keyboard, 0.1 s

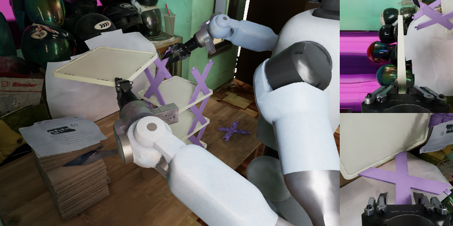R -14 429 1126, -79 58 18, -57 -59 -57, 52. L -153 304 631, -39 0 92, 0 100 0, 15. Camera 893, 0 55 84, 100 0 0

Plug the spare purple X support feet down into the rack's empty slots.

R> d4 r3 s1 z2 L> x15
